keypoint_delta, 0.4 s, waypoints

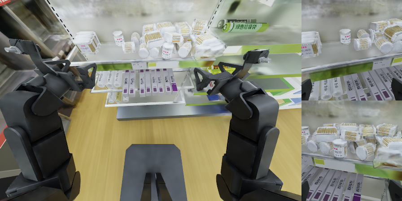R 207 220 260, -29 8 95, 96 0 29, 99. L -242 206 260, 18 14 97, 98 0 -18, 99. Base. Camera 343, 0 87 50, 100 0 0

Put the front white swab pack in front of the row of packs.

R499499500502501501502503499 L499500500502500499502502500 B519494495
